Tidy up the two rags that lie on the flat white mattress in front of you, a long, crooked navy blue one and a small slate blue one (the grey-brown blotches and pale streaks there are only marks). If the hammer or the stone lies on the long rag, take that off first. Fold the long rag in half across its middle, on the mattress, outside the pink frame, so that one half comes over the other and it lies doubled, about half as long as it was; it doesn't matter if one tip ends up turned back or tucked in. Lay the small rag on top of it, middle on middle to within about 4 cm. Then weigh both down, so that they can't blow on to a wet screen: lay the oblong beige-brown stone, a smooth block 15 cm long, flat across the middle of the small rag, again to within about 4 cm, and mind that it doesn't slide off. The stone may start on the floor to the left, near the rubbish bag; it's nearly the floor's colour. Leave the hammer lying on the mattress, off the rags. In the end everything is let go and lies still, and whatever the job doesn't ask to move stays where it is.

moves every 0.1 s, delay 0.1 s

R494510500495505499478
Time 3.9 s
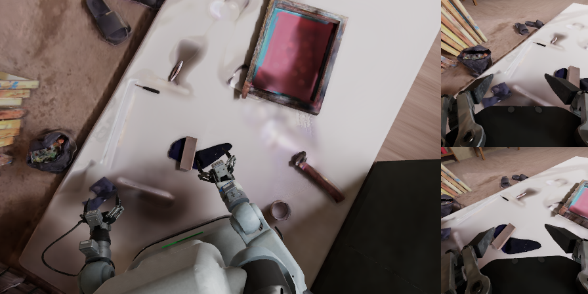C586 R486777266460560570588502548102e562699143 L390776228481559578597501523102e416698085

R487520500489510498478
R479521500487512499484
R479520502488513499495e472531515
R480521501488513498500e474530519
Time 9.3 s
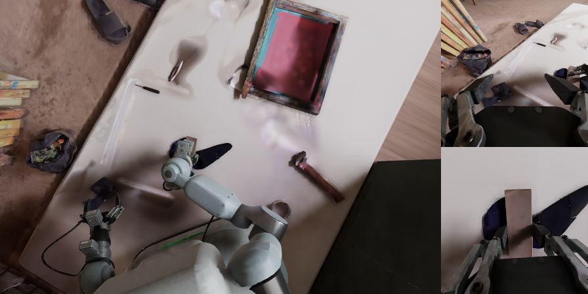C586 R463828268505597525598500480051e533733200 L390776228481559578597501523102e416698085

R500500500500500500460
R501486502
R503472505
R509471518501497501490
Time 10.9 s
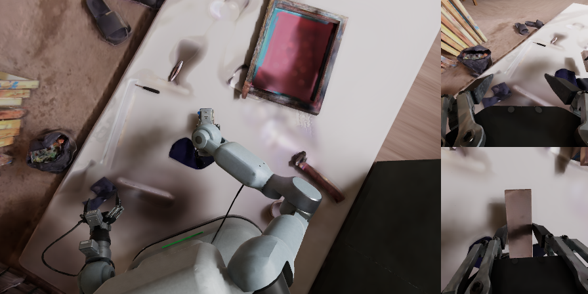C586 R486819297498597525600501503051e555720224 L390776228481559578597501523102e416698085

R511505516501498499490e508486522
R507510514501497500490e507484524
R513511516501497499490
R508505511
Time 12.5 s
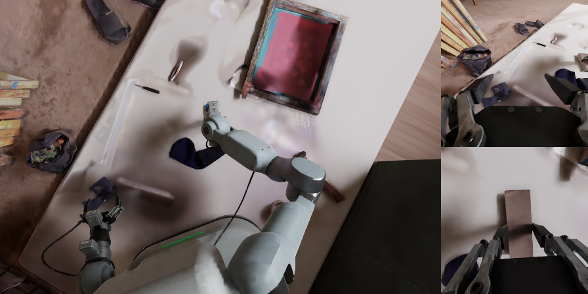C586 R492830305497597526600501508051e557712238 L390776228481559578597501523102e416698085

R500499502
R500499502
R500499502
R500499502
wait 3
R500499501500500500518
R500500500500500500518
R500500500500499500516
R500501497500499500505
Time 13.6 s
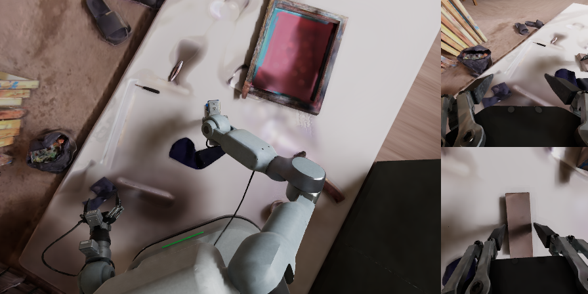C586 R492829306497596526600501508062e557712238 L390776228481559578597501523102e416698085

R501501497
R500502497
R500502498
R501487498
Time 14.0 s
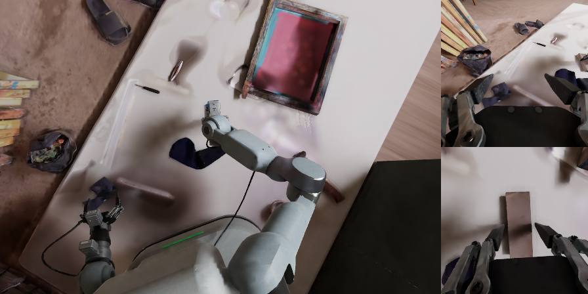C586 R492829306497596526600501508067e558712238 L390776228481559578597501523102e416698085

R502473496
R507471488497503500500
R510477478493505501500
R513488473493505501500
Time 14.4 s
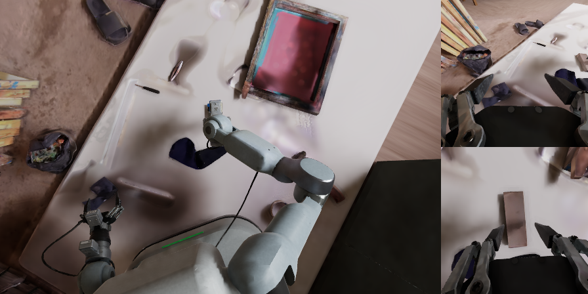C586 R494821301498597522600500505067e563709237 L390776228481559578597501523102e416698085

R515494474494505500500e517487498
R515498471493505500500e515487499
R516497472493504500500
R509498484496502500500
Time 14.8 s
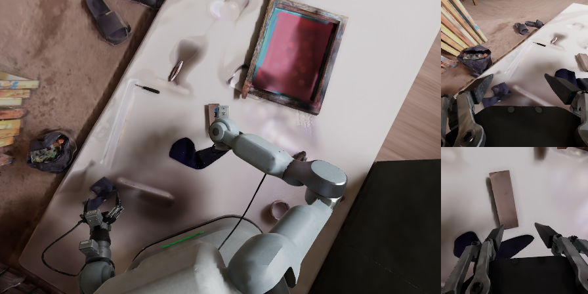C586 R500819290499599512600501497067e569704235 L390776228481559578597501523102e416698085

R508499486497502500500
R508498484496503500500
R511499483496504500500
R505499491498502500500
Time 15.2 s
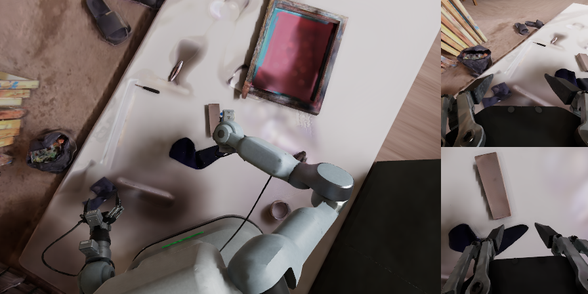C586 R504819283500600507600501494067e572702234 L390776228481559578597501523102e416698085

R505499492498501500500e505493503
R504498491498502500500e505492503
R506498493498502500500
R503499493
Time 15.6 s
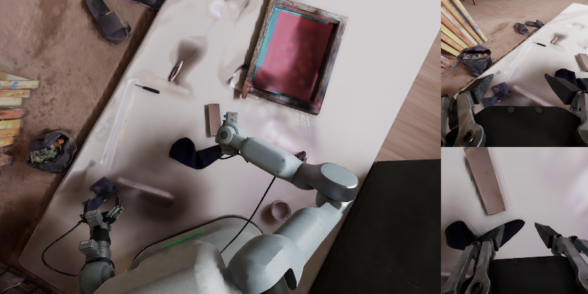C586 R506818280500600503600501490067e574700234 L390776228481559578597501523102e416698085

R504499494498501500500
R503499493
R504499494499501500500
R503499495
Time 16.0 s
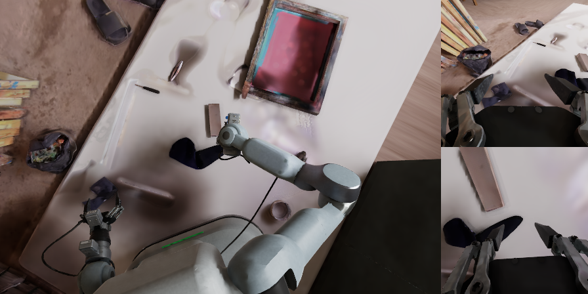C586 R508818277500600501599500489067e575699233 L390776228481559578597501523102e416698085

R501499498
hold
hold
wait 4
R500511499499500500472
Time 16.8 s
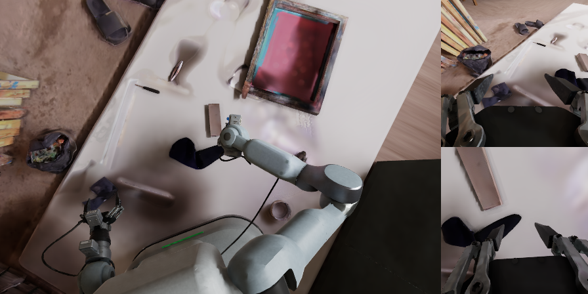C586 R509818276500600501599500489067e576699233 L390776228481559578597501523102e416698085

R500520499499500500472
R501522498499500500480
R502518498500500500495
R502515499
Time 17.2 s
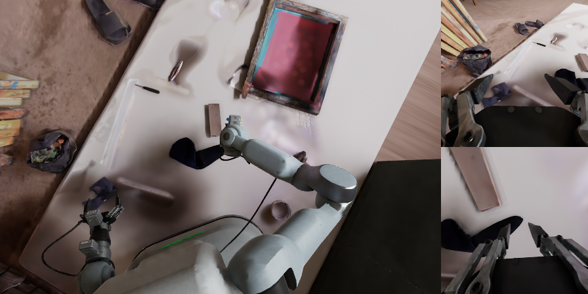C586 R508824276499600500599501489040e574701232 L390776228481559578597501523102e416698085

R501513498
R500511498
R501509498
R500509498
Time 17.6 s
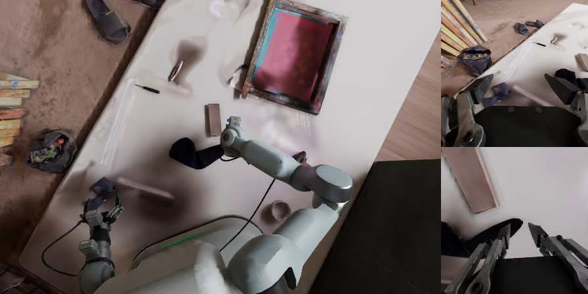C586 R509828276499600501599501488040e572703232 L390776228481559578597501523102e416698085

R500509499
R500508498e496500506
R500505499e498498506
R501502500
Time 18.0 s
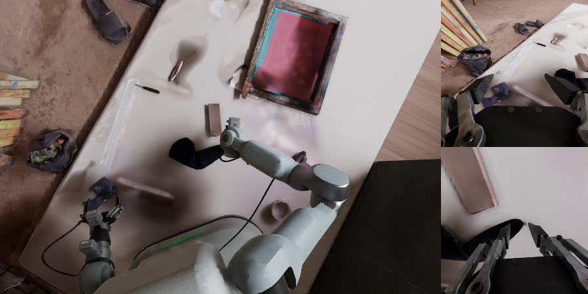C586 R508831275499600500599501488040e571704233 L390776228481559578597501523102e416698085

R502501500
R502501500
R502501500
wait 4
R501501500500500499460 L500500500500500500460
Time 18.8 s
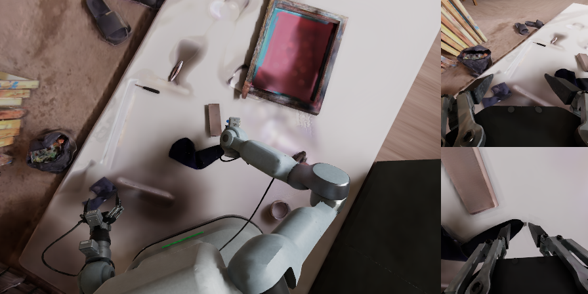C586 R508831275499600500599501489040e571704234 L390776228481559578597501523102e416698085

R501501500500500499460 L500500500500500500460
R501501499500500500471 L500500500500500500460
R498500499500499501480 L500500500500500500468
R498500499500499500480 L500500500500500500479
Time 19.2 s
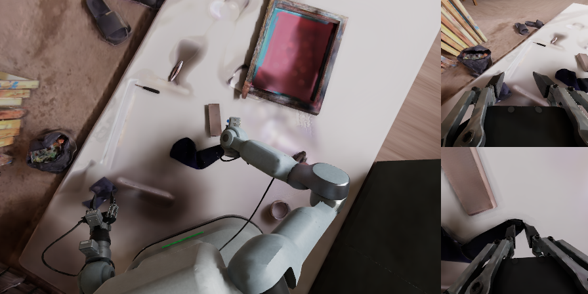C586 R509832276500600500599500488020e571704234 L390776228481559578597501523061e416698085

R499500499500500500480 L500500500500500500490
hold
hold
hold
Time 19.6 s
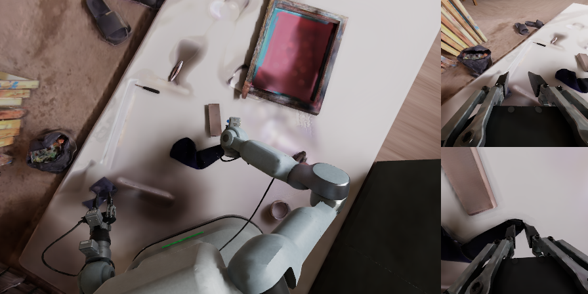C586 R509832276500600501599500489020e571703234 L390776228481559578597501523041e416698085

hold
R495485499
R491471499
R489473503
R484473506501499501487 Le488498499
